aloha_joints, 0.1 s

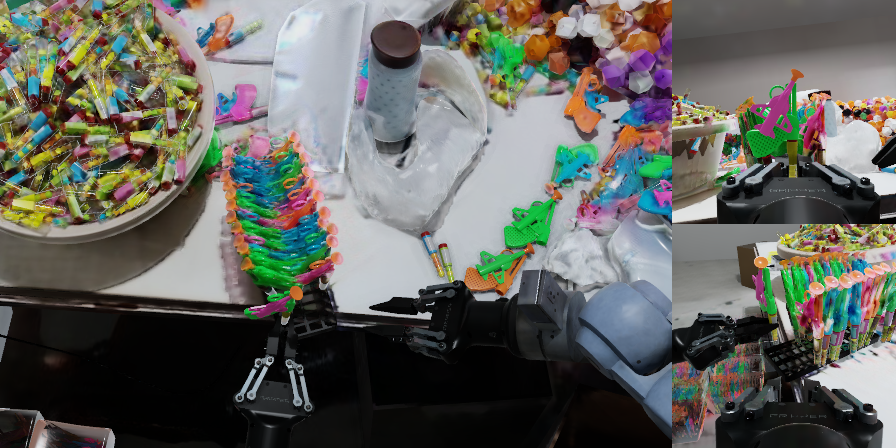R joints 6 43 -55 86 56 -8 -38, 527 14 47, 15 86 -48, 98 -18 -1, 25. L joints 58 -58 19 -102 -8 -14 -50, 517 118 61, 98 -4 18, -2 -99 -12, 10. Camera 112 24 1093, 46 4 -89, 9 -100 0
[1.015, -1.019, 0.326, -1.783, -0.136, -0.245, -0.875, 0.10, 0.108, 0.754, -0.958, 1.492, 0.983, -0.135, -0.659, 0.24]

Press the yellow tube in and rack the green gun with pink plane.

[1.006, -1.018, 0.321, -1.772, -0.144, -0.252, -0.867, 0.00, 0.124, 0.769, -0.963, 1.493, 0.974, -0.167, -0.650, 0.24]
